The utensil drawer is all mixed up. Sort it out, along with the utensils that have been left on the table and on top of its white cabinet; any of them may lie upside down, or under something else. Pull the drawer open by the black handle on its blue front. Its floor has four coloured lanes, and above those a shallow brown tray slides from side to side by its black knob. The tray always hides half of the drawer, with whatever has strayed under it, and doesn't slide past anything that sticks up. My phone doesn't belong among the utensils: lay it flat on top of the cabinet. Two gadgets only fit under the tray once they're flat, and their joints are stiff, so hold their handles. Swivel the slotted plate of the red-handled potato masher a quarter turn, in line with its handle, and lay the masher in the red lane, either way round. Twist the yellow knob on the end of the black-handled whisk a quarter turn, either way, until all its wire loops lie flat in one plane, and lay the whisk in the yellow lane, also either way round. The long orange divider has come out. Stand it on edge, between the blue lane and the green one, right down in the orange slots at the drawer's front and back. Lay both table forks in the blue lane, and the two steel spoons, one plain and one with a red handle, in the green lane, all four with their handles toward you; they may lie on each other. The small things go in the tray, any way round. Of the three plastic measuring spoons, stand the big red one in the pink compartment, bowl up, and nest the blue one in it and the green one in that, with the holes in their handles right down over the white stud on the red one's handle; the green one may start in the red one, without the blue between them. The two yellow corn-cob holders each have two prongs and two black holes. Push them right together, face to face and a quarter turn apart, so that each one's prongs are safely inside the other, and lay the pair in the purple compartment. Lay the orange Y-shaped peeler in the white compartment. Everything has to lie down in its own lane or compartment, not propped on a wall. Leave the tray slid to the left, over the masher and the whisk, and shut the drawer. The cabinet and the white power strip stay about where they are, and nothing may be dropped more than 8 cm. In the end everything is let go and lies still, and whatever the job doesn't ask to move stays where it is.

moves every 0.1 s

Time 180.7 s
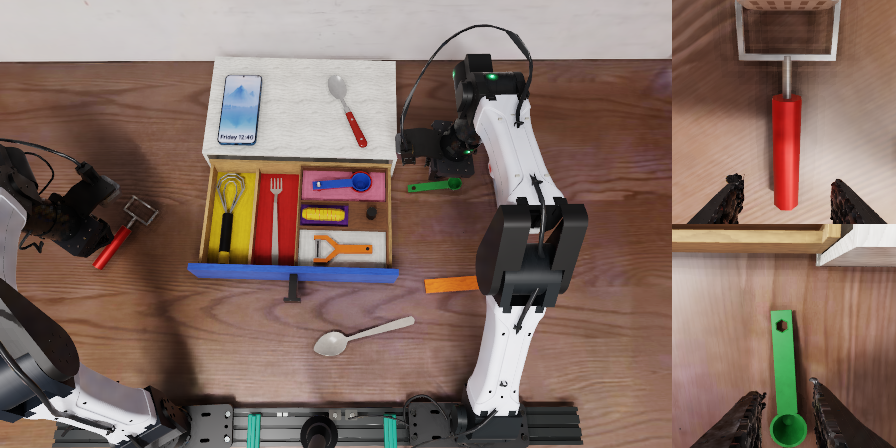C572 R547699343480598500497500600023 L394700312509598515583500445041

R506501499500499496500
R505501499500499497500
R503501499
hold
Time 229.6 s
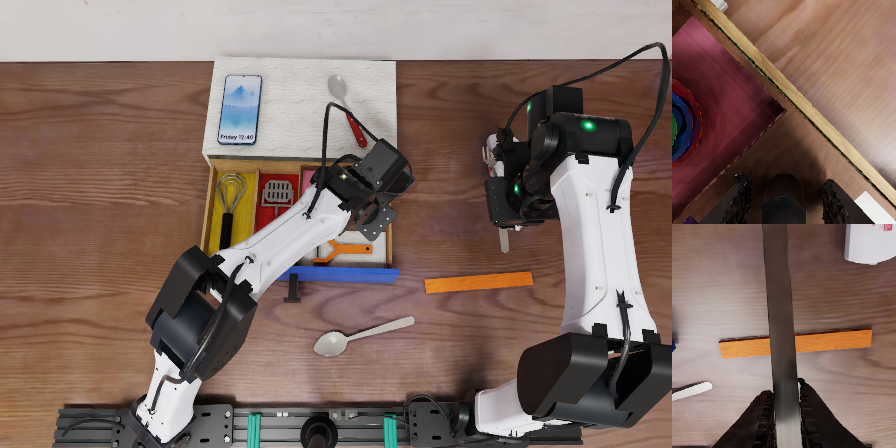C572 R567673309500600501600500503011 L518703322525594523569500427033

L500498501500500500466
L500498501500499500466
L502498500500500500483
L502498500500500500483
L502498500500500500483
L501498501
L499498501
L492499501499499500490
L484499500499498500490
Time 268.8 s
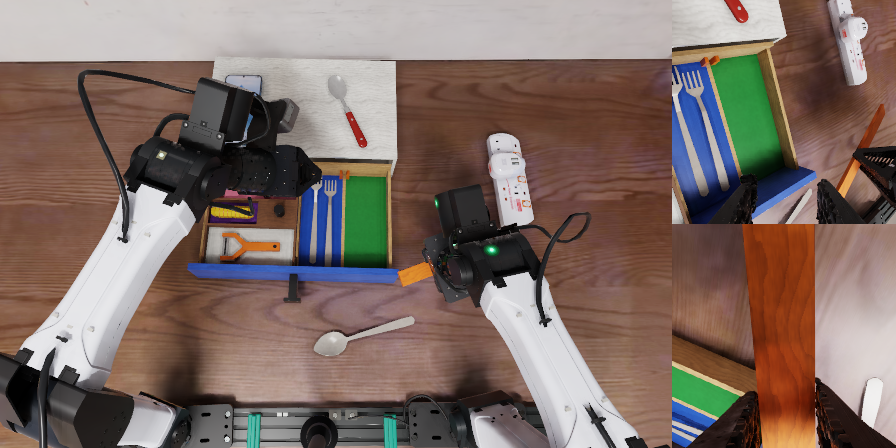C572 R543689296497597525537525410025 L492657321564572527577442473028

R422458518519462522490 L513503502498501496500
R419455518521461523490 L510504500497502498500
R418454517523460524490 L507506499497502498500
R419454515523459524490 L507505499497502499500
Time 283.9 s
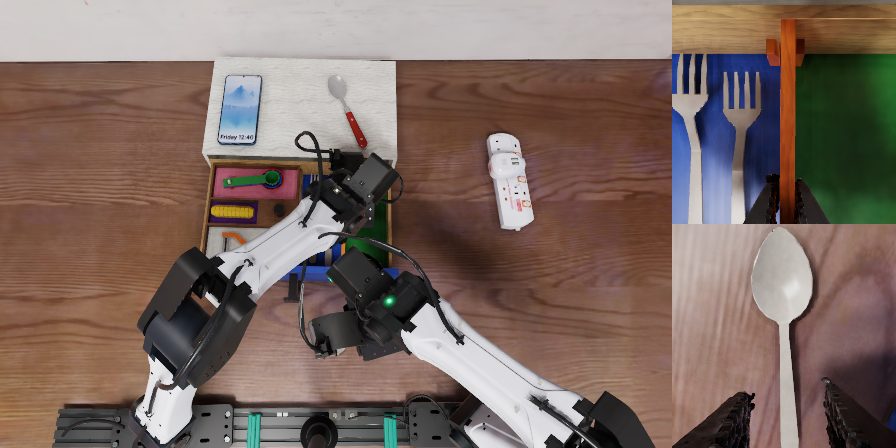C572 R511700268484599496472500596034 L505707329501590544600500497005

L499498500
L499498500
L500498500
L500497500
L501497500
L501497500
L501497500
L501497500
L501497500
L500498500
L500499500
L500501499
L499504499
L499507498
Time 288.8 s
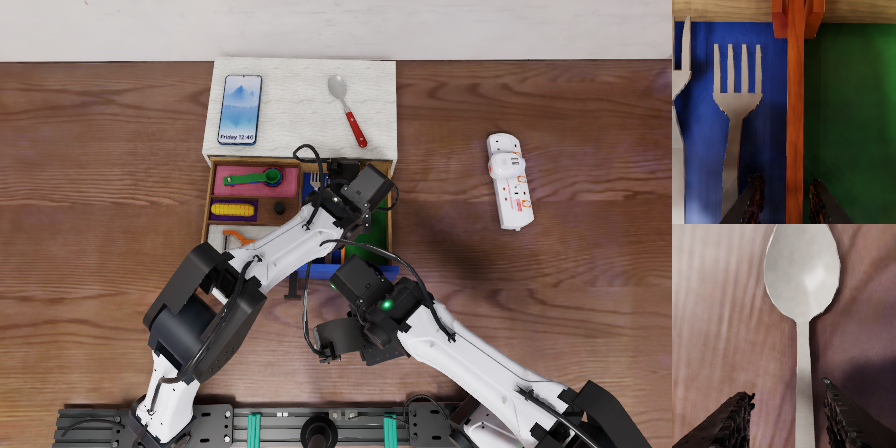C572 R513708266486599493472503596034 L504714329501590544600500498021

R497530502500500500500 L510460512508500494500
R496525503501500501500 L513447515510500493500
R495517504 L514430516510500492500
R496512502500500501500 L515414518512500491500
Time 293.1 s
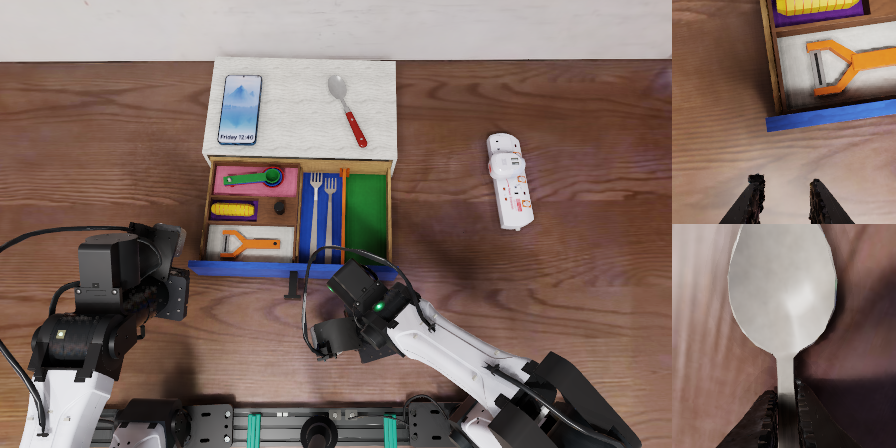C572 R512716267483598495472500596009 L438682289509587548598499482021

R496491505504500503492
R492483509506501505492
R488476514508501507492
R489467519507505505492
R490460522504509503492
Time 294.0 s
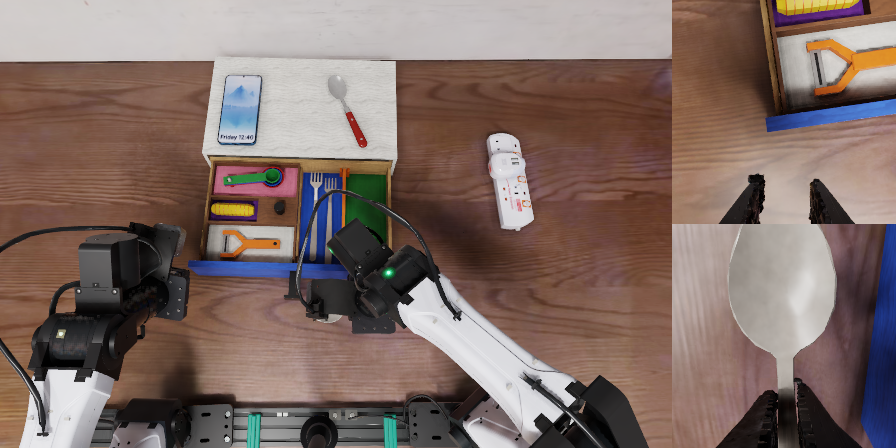C572 R510695279483598499504501600009 L438683289509587548598499482021

R514470561497561495492
R514479564497565495492
R514485567498567495492
R514487567499568496492
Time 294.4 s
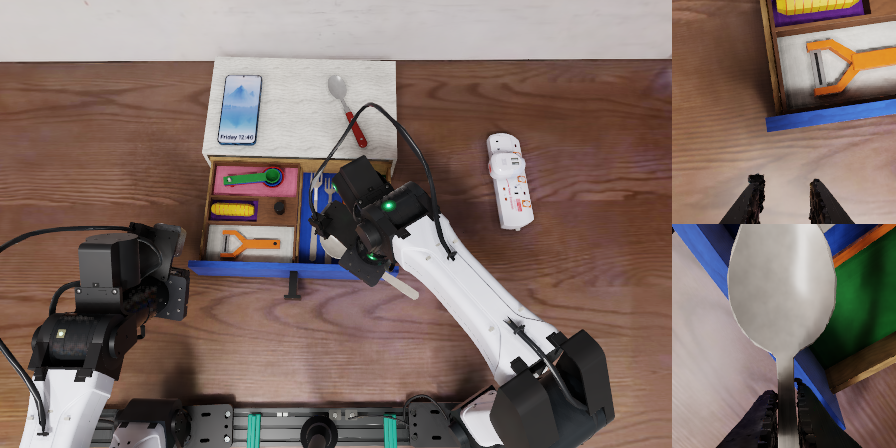C572 R512689299488599503562505578009 L438683289509587548598499482021

R516494564499568495492
R518501560498567494492
R517506552499560494492
R517508547500553495492
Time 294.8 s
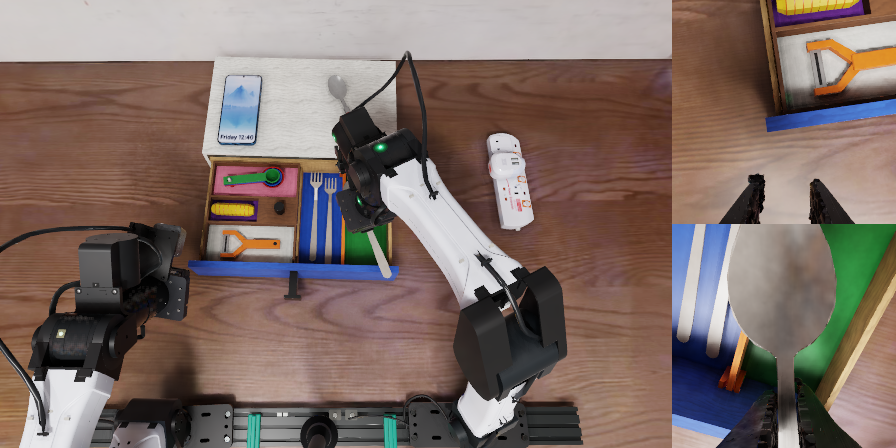C572 R514690315494600504594504534009 L438683289509587548598499482021

R514504534502539496492
R513500525503528497492
R511497515503517497492
R511495512503510497492
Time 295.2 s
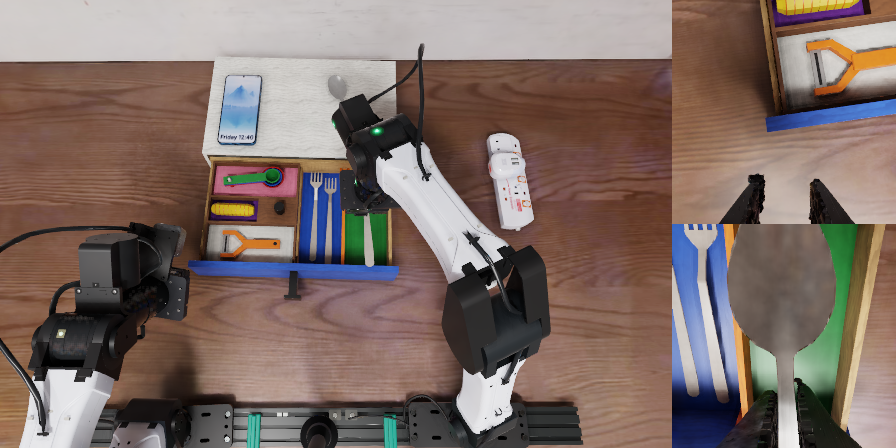C572 R514692322497600505600502502009 L438683289509587548598499482021

R511496509502506497492
R511496509502504497492
R511497508502504497492
R511497508502503497492
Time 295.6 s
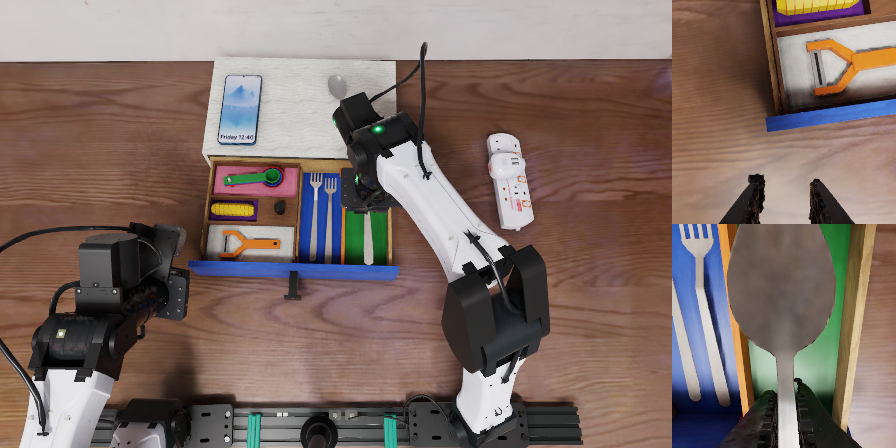C572 R515692322498600505600502500009 L438683289509587548598499482021

R509497507502502498492
R506498504
R502499502
hold
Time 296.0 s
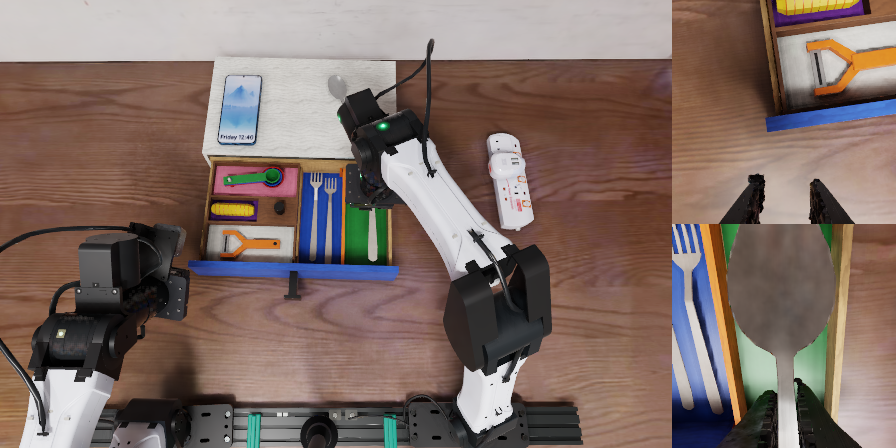C572 R517691324500600507600500498009 L438683289509587548598499482021

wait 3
R501505497499500499492
R503510495497501499492
R503517496497501499492
R503523497
R504523496499501499492
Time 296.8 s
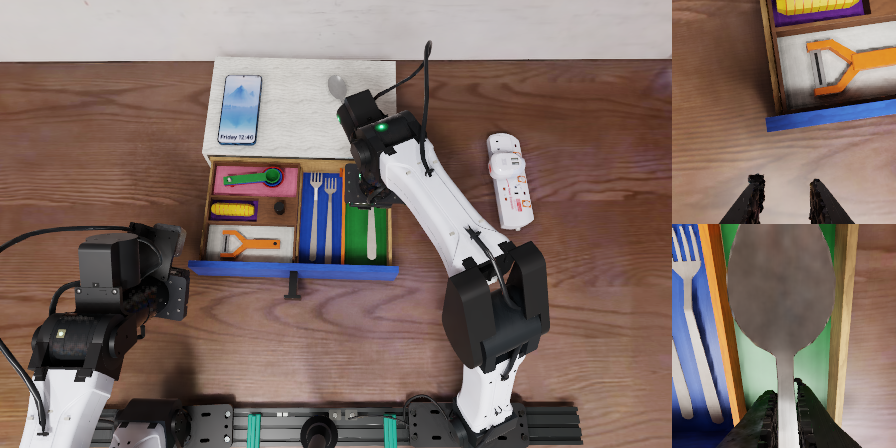C572 R517694325500600508600500498009 L438683289509587548598499482021

R506521494
R507520493500501498492
R506521493
R506526491501501497492
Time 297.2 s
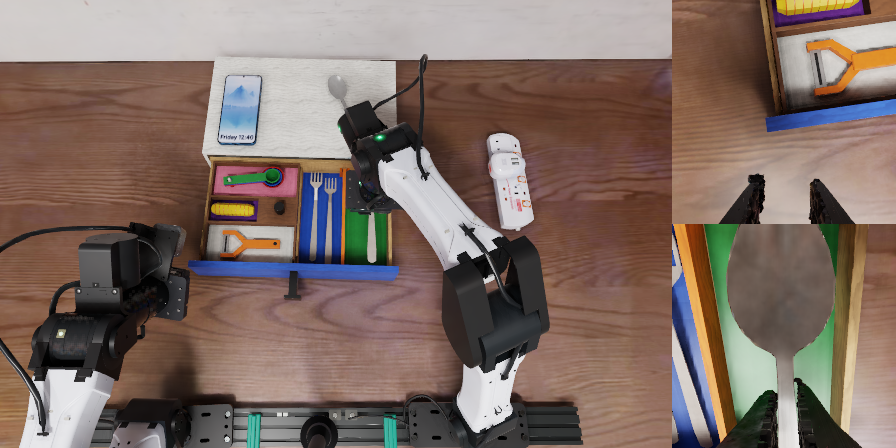C572 R518700326501600510600500497009 L438683289509587548598499482021

R505527492503501498492
R505526493503501498492
R505521494503501499492
R505516495
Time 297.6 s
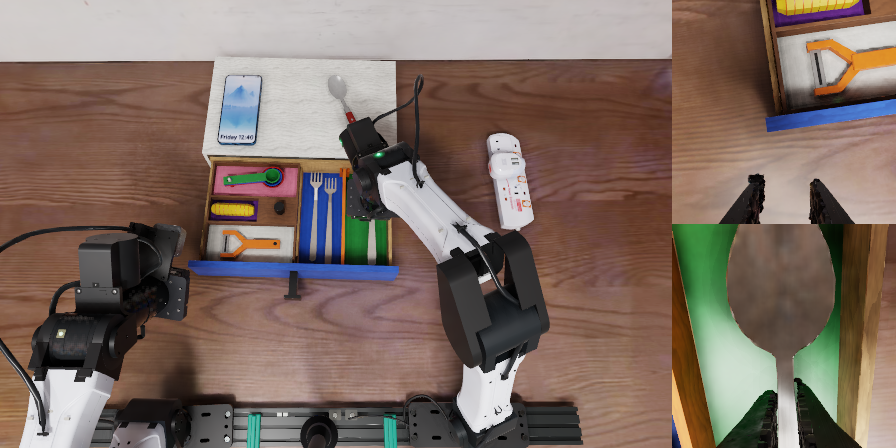C572 R519709327501599514600499497009 L438683289509587548598499482021

R506515494502500500492
R505513494
R505512494501500500492
R505508496
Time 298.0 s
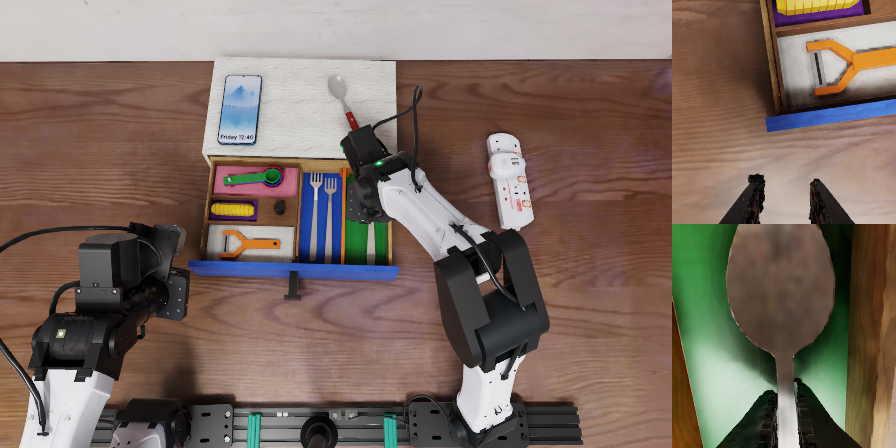C572 R519712327500598517600500496009 L438683289509587548598499482021

R505507495501500499492
R505505495
R504505493
R504503493
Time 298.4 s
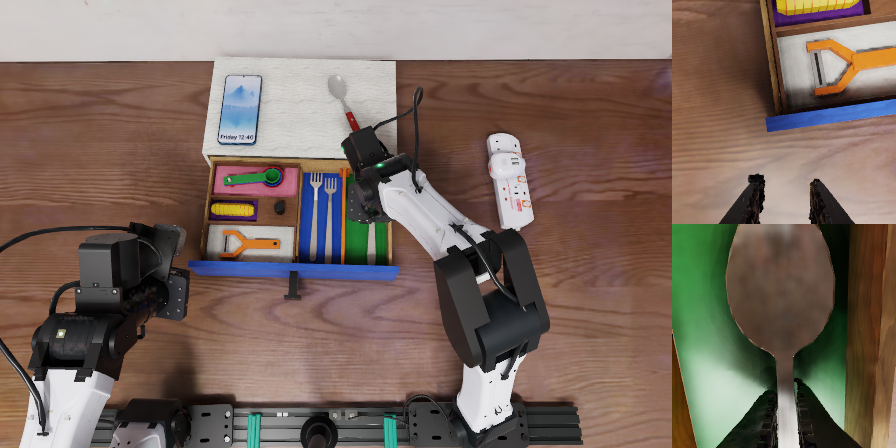C572 R519713328501598519600500496009 L438683289509587548598499482021

R504503493
R503503493
R503503493
R502501494
R502500496
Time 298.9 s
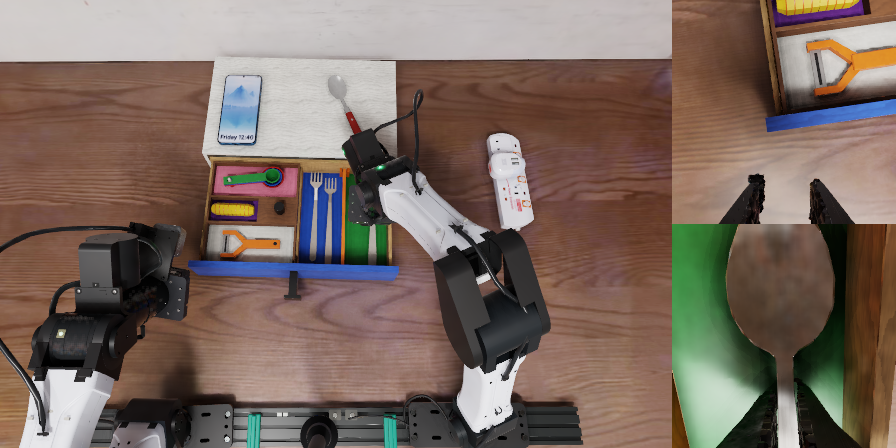C572 R520714327501598518600500496009 L438683289509587548598499482021

R502500496
R501500497
R501500498
hold
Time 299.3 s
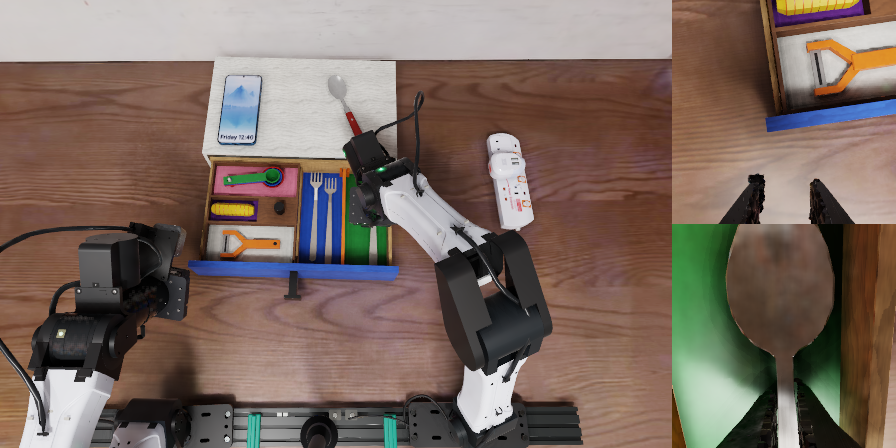C572 R520714326501598518600500496009 L438683289509587548598499482021

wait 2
R500496500500500501514
R499493501501500501511
R497484505504500502508
R495474512507500504500
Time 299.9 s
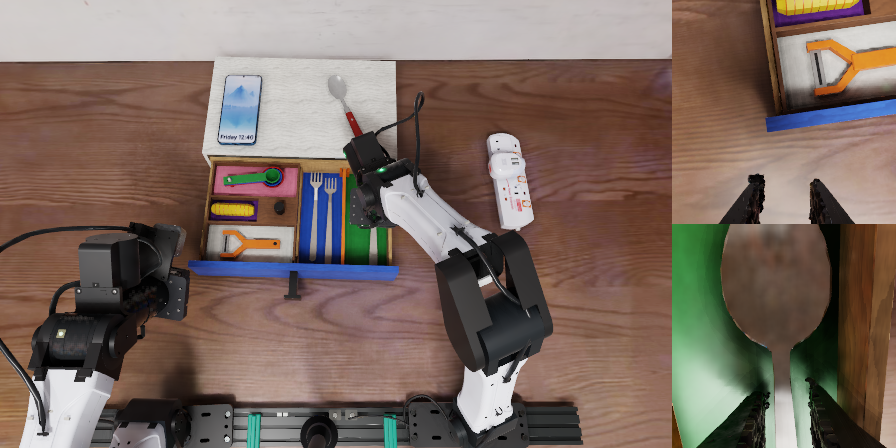C572 R520713326501598518600500496019 L438683289509587548598499482021

R493461516509500504500
R492451519510500505500
R493449517507500503500
R494447514504500502500
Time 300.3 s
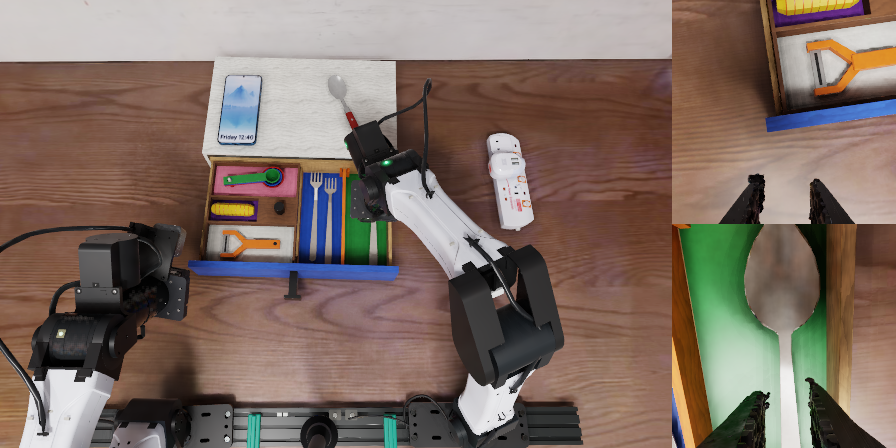C572 R520703326501598519600500496019 L438683289509587548598499482021

R496450512502500501500
R496452514503499502500
R494456524505497502500
R493461531507494502500
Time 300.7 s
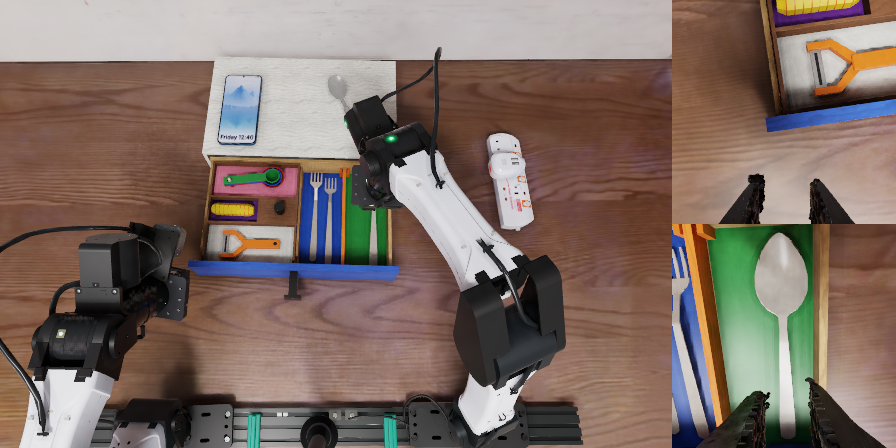C572 R520690327501598518600499498019 L438683289509587548598499482021

R490471544508488502500
R489485550507483501500
R484494562511479502500
R479496570516476504500
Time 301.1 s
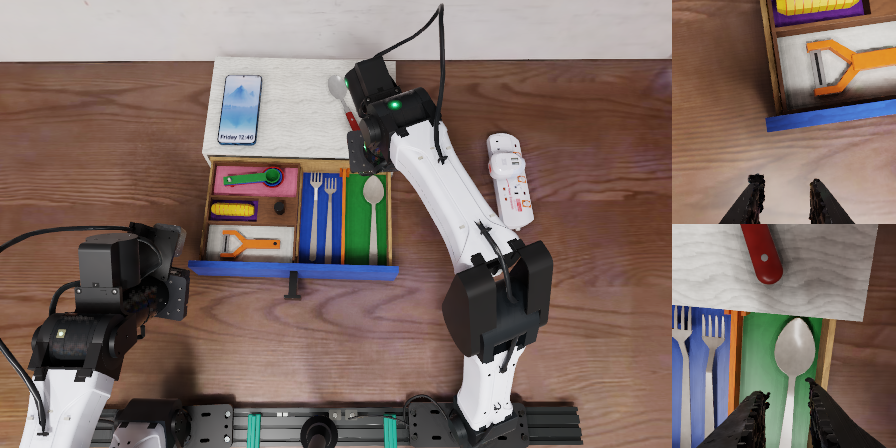C572 R517683344497595530599499513019 L438683289509587548598499482021

R476491570518477505500
R477488563517479505500
R481488546513484504500
R484490532510488504500
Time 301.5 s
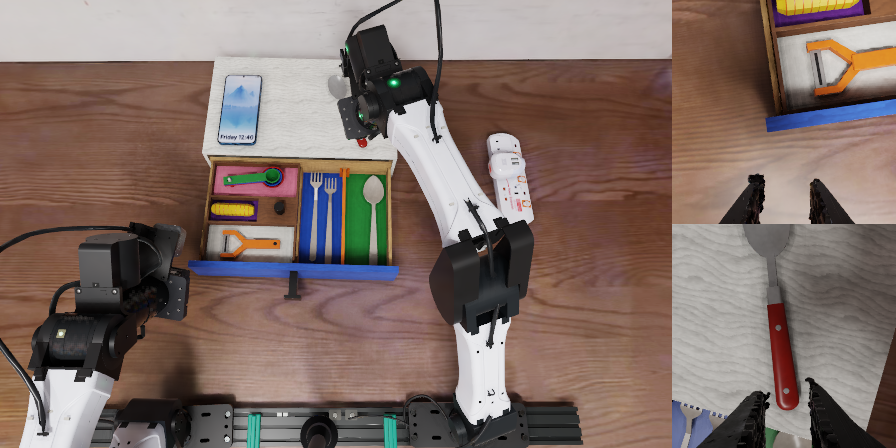C572 R512680361488589544595497530019 L438683289509587548598499482021

R488494519506492504500
R490497513503495504500
R492500510501497504500
R493500509501498504500
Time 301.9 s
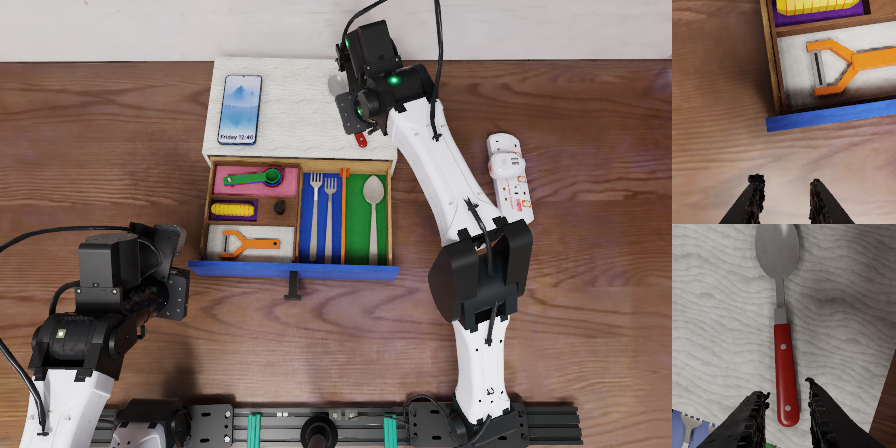C572 R511679363486587547594497534019 L438683289509587548598499482021

R494501508501498504500
R494501508501498503500
R495501507501499503500
R496500504
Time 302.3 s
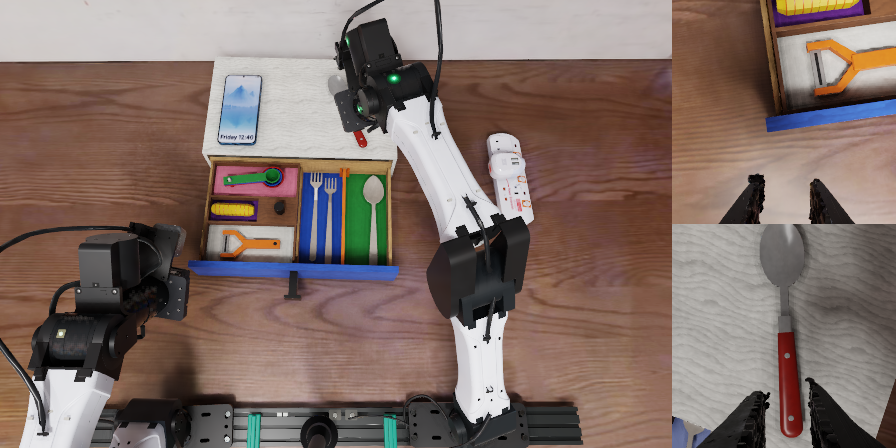C572 R510680365484587547594499535019 L438683289509587548598499482021

R497499502
R499498502
hold
hold
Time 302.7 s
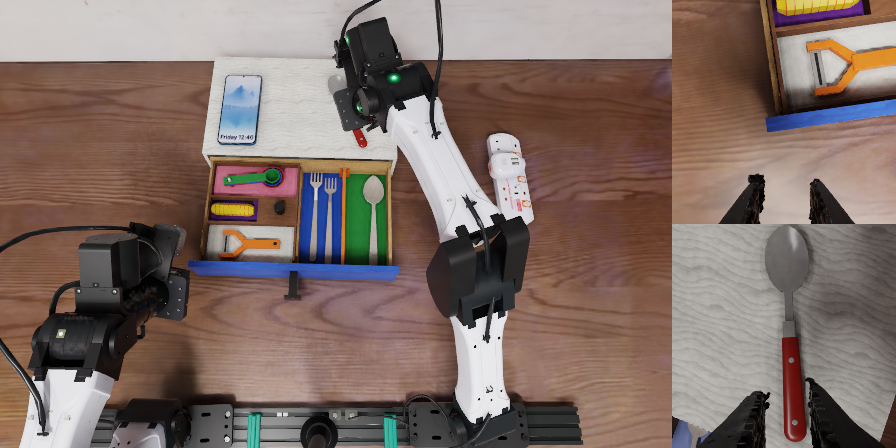C572 R509679365483586547593499536019 L438683289509587548598499482021

hold
hold
R503516496497500499517
R505532492494499498517
R506544492494499498509
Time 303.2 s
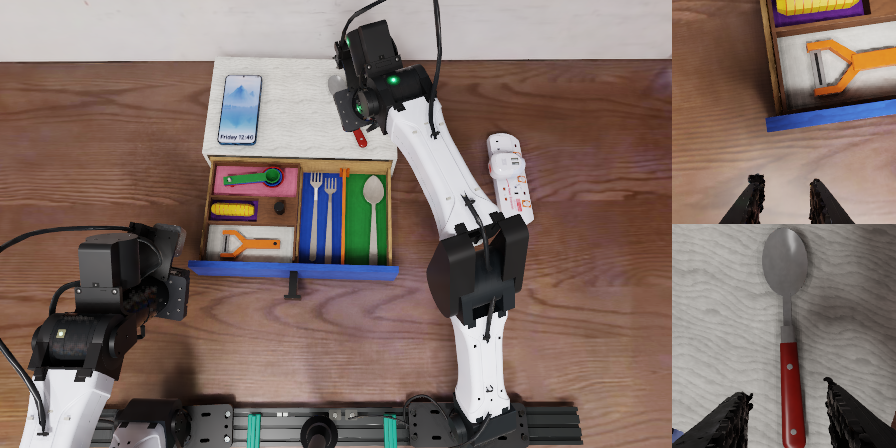C572 R510682366482586547593500536036 L438683289509587548598499482021

R505548493495499498500
R502539496497499499500
R501532496498499499500
R501524496
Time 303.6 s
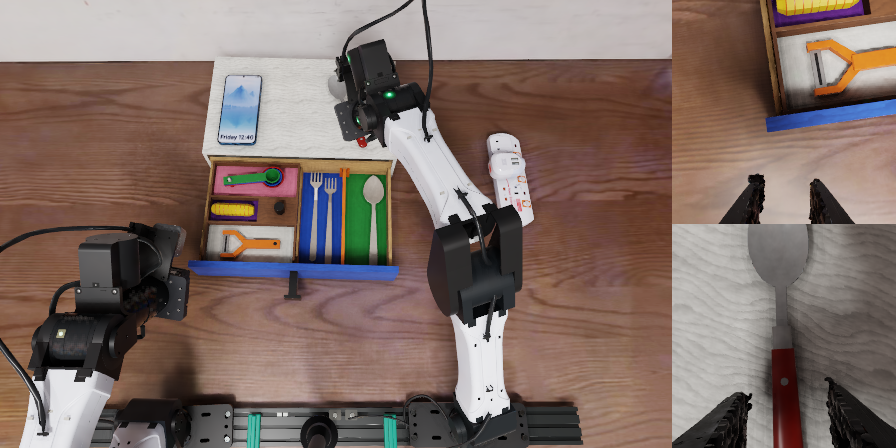C572 R510691368482585549594500535037 L438683289509587548598499482021

R501519494498499499500
R501516493497499499500
R502514491496499498500
R502512491496499498500
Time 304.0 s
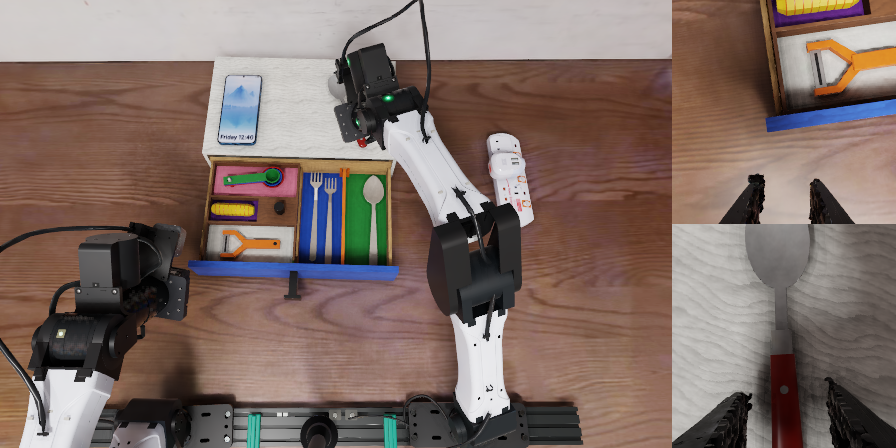C572 R510693369482585549593500535037 L438683289509587548598499482021

R502512492496499498500
R502512491496499498500
R502511492497499498500
R501508494
R500502497
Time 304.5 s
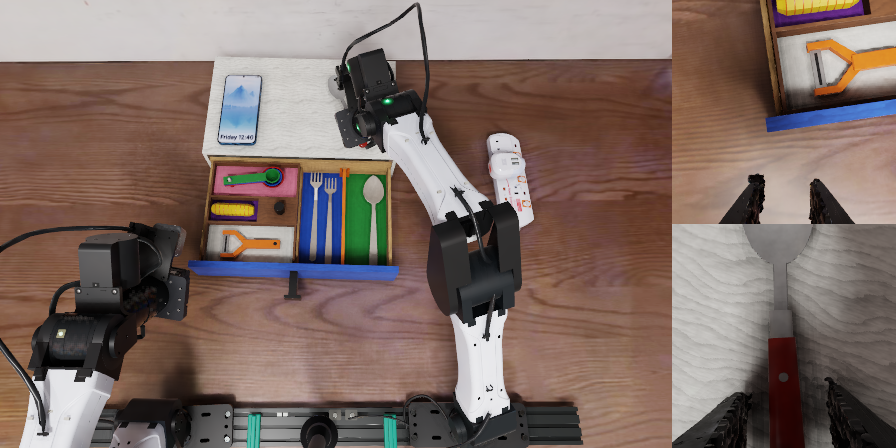C572 R510695367482587547593499536037 L438683289509587548598499482021

hold
hold
R500499499500500500463
R500499499500500500463
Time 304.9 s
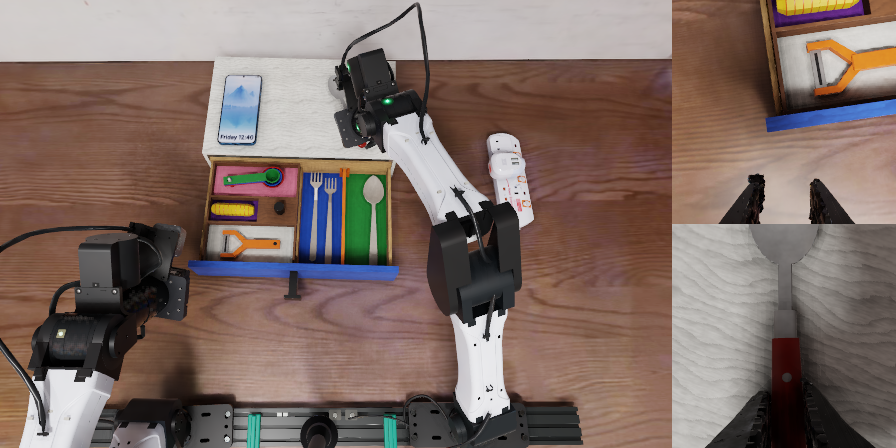C572 R510695367481586547593501537015 L438683289509587548598499482021

R501498500500500499486
R501496500501500499486
R500480504504500501486
R498463507508500502490
R499449503508501502490
R499435499508502502490
R501428481507505502490
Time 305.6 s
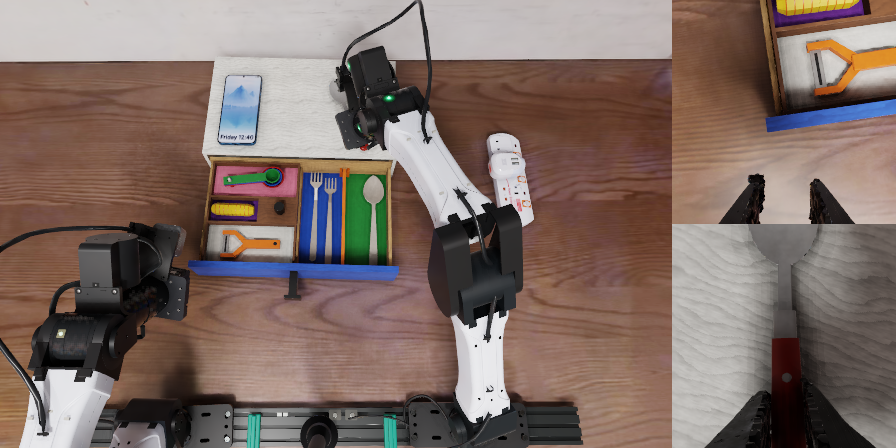C572 R510694364482588543593501537015 L438683289509587548598499482021

R503424469507507502490
R505436451506511502490
R502456440504513502490
R500481434503515502490
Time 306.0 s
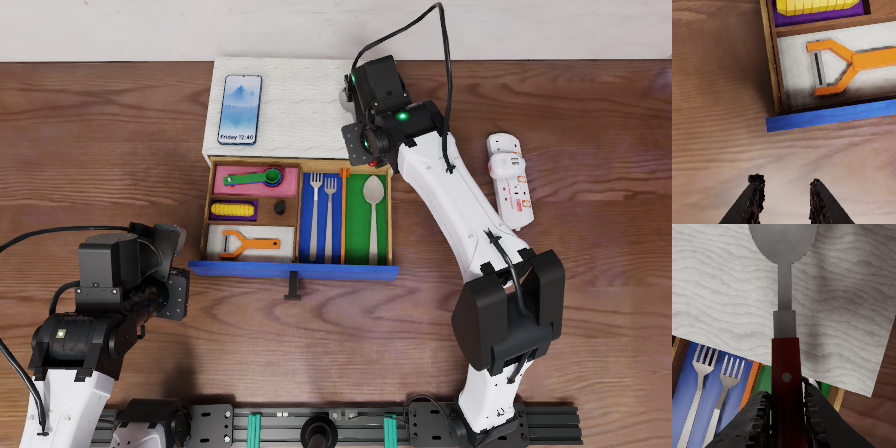C572 R513680346487589544596500530015 L438683289509587548598499482021

R500495436504517503490
R503504437503518502490
R505506439503519502490
R504511451504518502490
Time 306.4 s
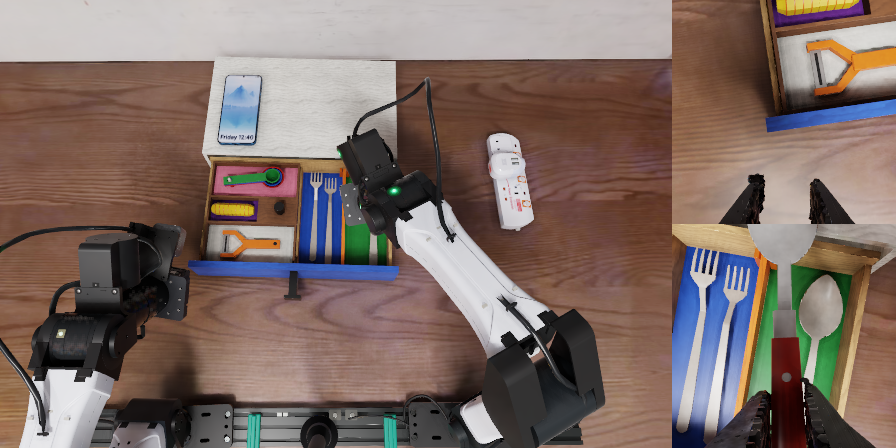C572 R514688322493591542598499518015 L438683289509587548598499482021

R503515461504516502490
R503511477504513502490
R502504488504510502490
R499492500506507502490
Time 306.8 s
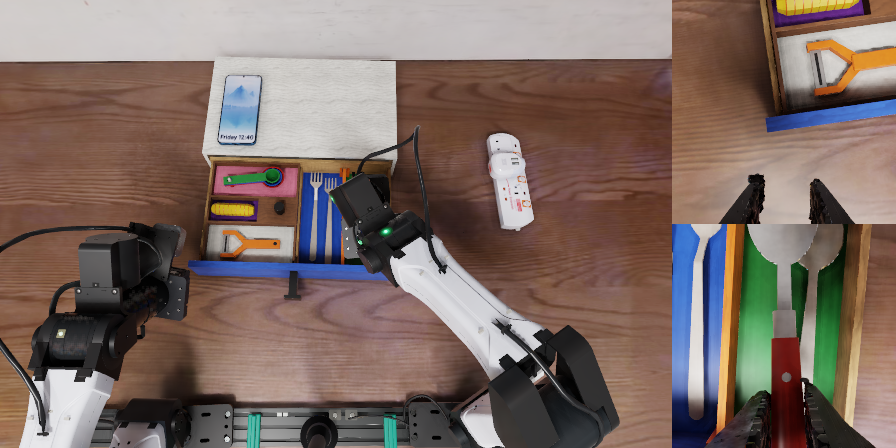C572 R516697312499592539600498508015 L438683289509587548598499482021

R498486504507505503490
R497483505507504503490
R497484504506503502490
R497484504506503502490
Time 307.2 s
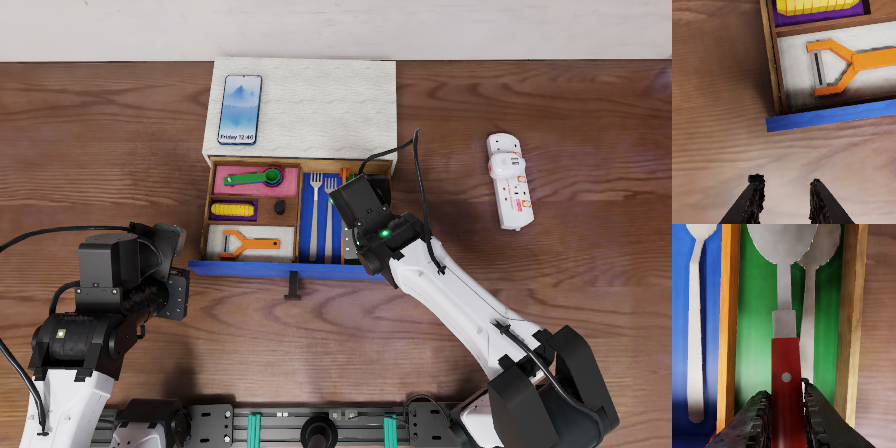C572 R516697312499592540600498506015 L438683289509587548598499482021

R497483504506502502490
R497485504505502502490
R498490504504501501490
R498495503
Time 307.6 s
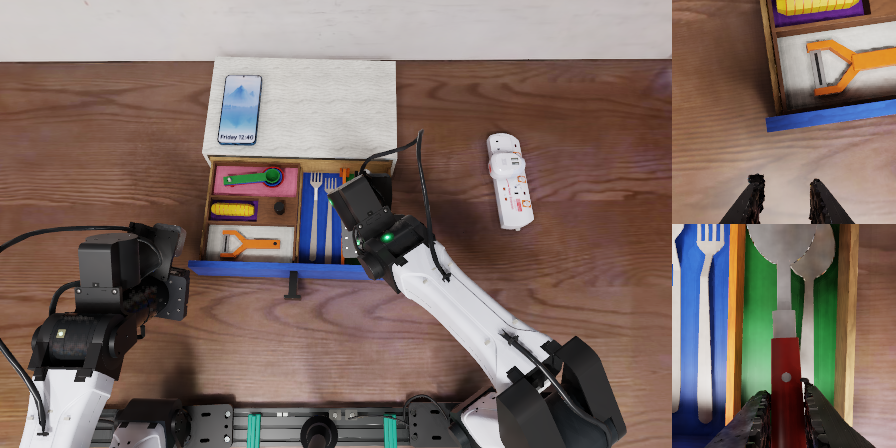C572 R515694313499590544600499504015 L438682289509587548598499482021

R498497503
R498497502
R499498502
R499498502
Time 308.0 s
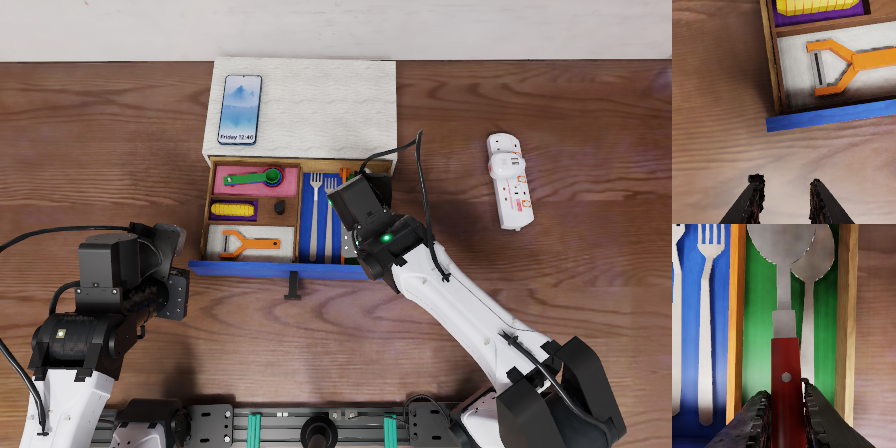C572 R515694313499589545600499504015 L438682289509587548598499482021

R499498501
R499498501
R499498501
R499498501
R499498501
R499499501
R499498501
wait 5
R502508496499500499490
R505514493499500498490
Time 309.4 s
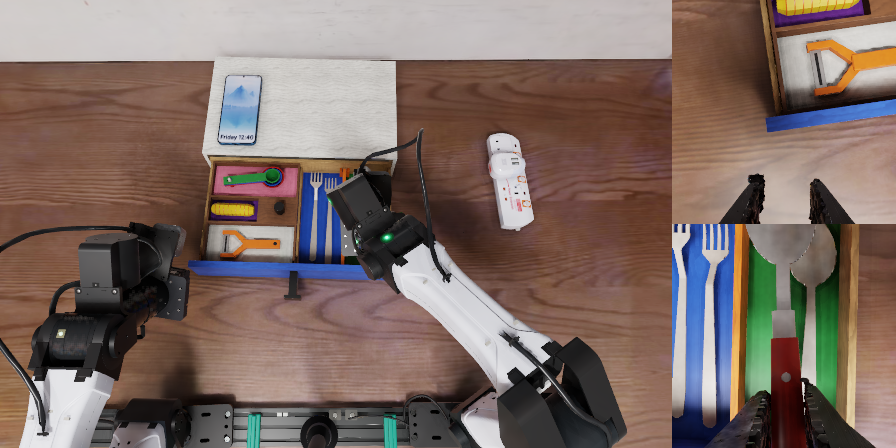C572 R515693314498589546600500504015 L438682289509587548598499482021

R505521493
R507529490499500497490
R507533490499500496490
R508536489499500496490
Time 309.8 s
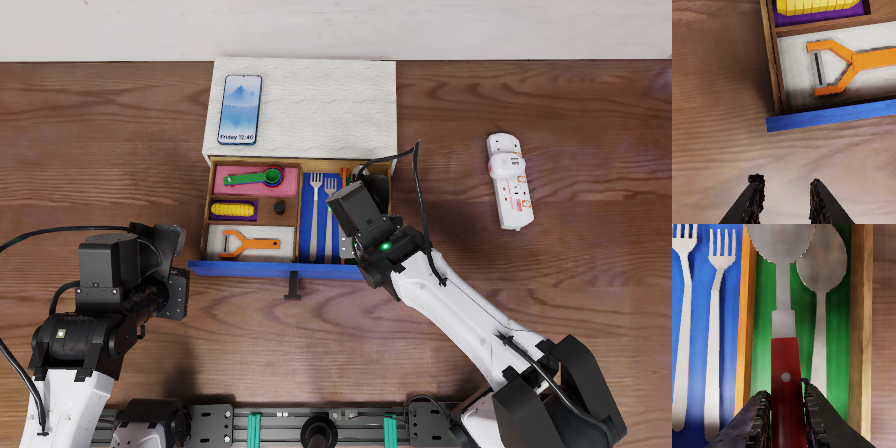C572 R513696315496586551600502505015 L438682289509587548598499482021

R508536489499501496490
R509538488498501495490
R507538488497501495490
R506539488496501495490
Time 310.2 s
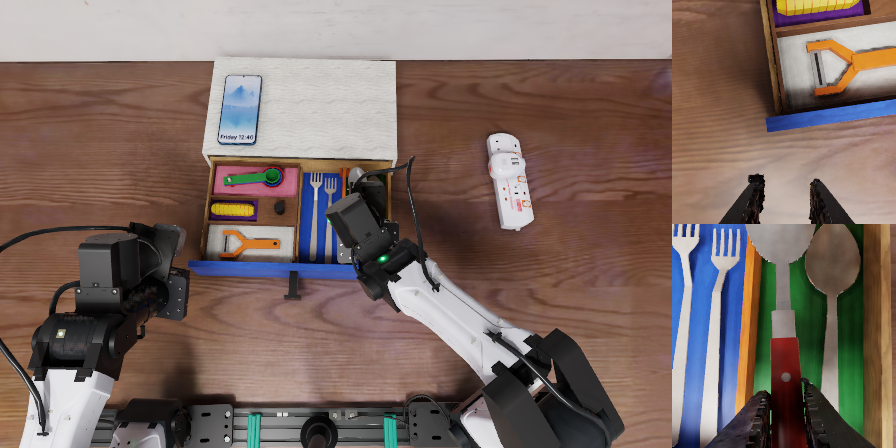C572 R512701315494583555600503506015 L438682289509587548598499482021

R506539486495502495490
R506537484495502495490
R506534485495502496490
R507532487495502496490
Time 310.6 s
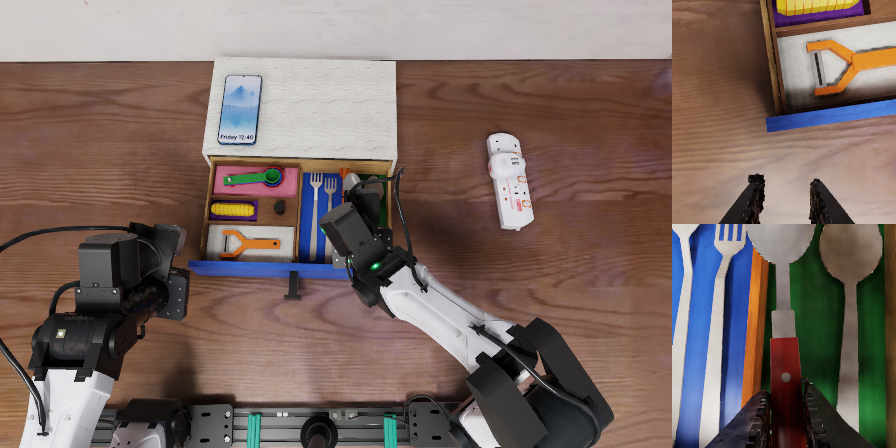C572 R510705314494583556600503507015 L438682289509587548598499482021

R508529488495502496490
R509527488495502496490
R510525488495502496490
R511524488495502495490
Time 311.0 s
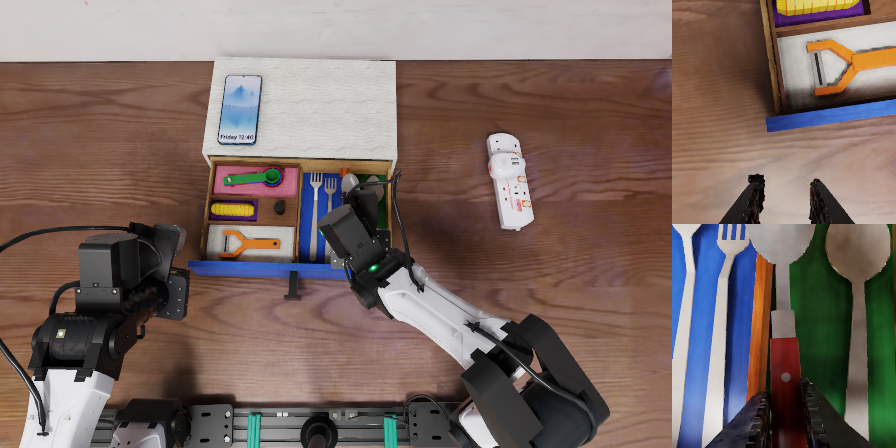C572 R509706315493582557600504506015 L438682289509587548598499482021

R511524488495502495490
R511524488494502495490
R512524488494502495490
R510519490495502496490
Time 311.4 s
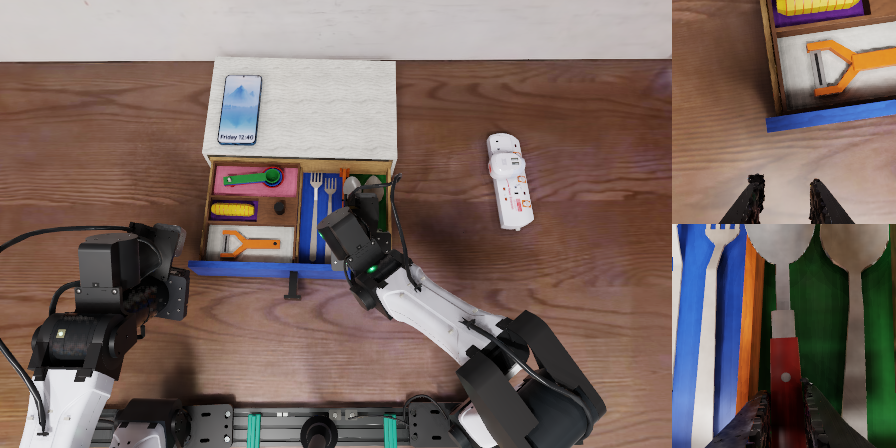C572 R510708314495583556600503505015 L438682289509587548598499482021

R508516490496501497490
R507516490496500496490
R506515490495499496490
R506515490494498496490
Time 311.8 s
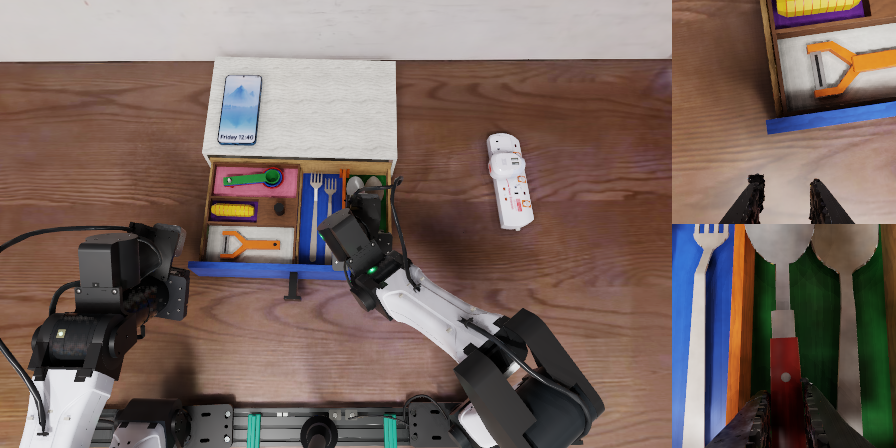C572 R511709314497582557600502502015 L438682289509587548598499482021

R504513490495498497490
R502507492496497499490
R502507492496497498490
R502508495496497499490
R502508497495497499490
R502508499495497499490
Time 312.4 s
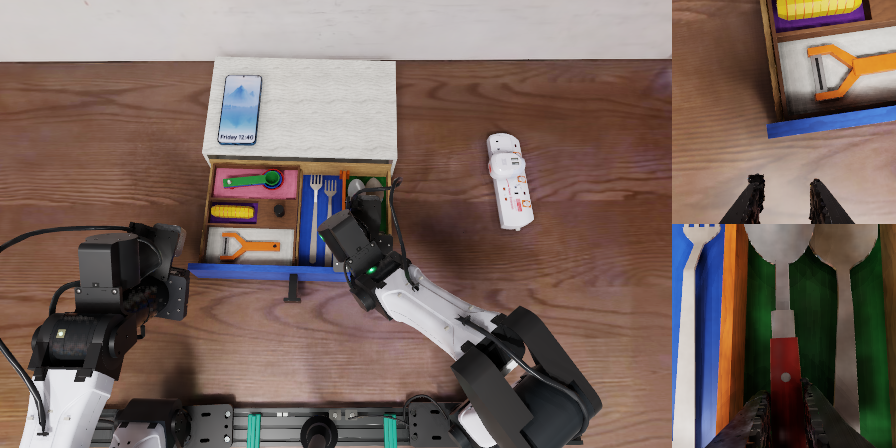C572 R512710314498583556600501502015 L438682289509587548598499482021

R502508501494497499490
R501508502494496499490
R499505503494496500490
R498502502495496500490
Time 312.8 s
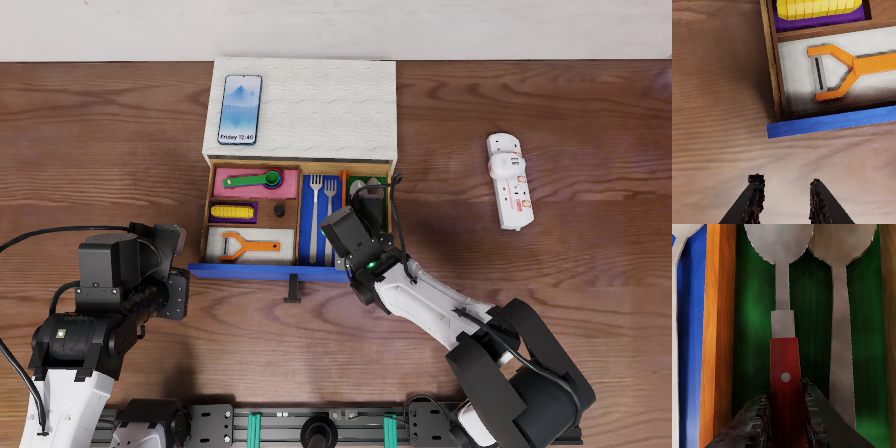C572 R513712314499585553600500501015 L438682289509587548598499482021

R497500502496496500490
R497499502497496501490
R496499502498496501490
R497499502498496501490
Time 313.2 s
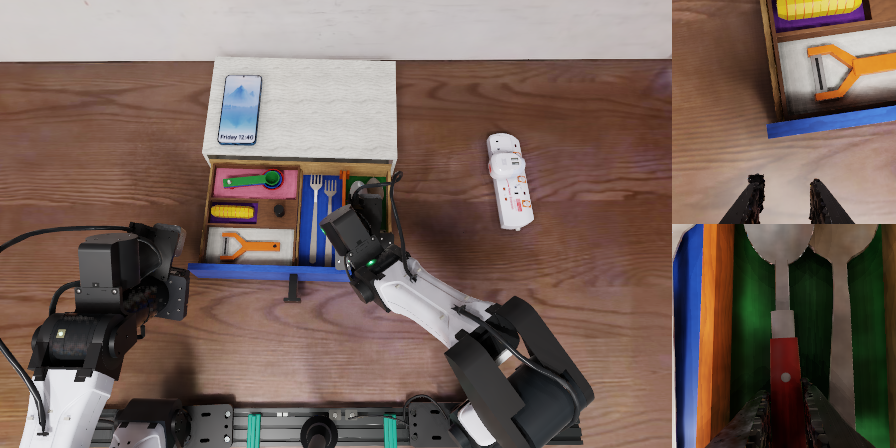C572 R513712314499585552600500502015 L438682289509587548598499482021

R497499501498496500490
R497498502498497501490
R497498502
R498498502
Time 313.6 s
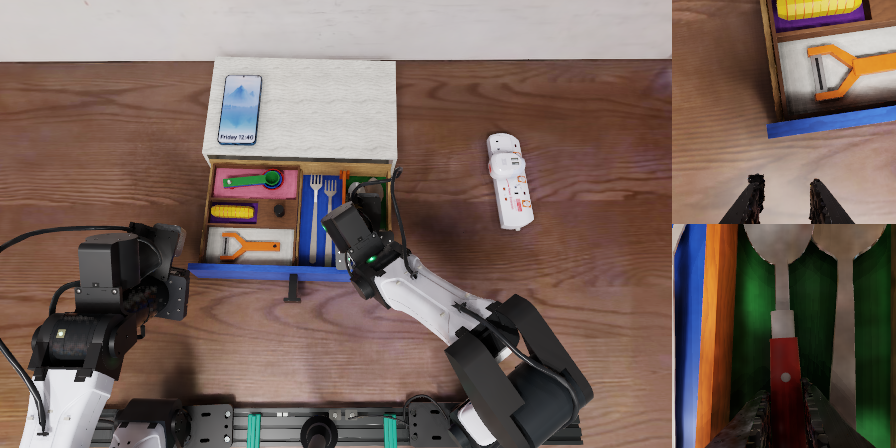C572 R513713314498587550600500505015 L438682289509587548598499482021

R498498502
R499498502
R499498502
R499498502
R499498502
R499498502
R499498502
R499498502
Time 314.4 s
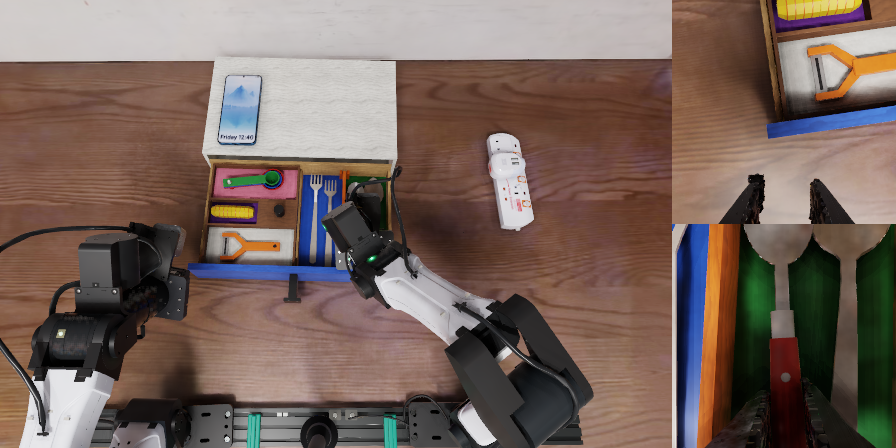C572 R513713314497587549600500505015 L438682289509587548598499482021

R499498502
R499498502
R500498502
R500498502
R500498502
R500498502
R500498501
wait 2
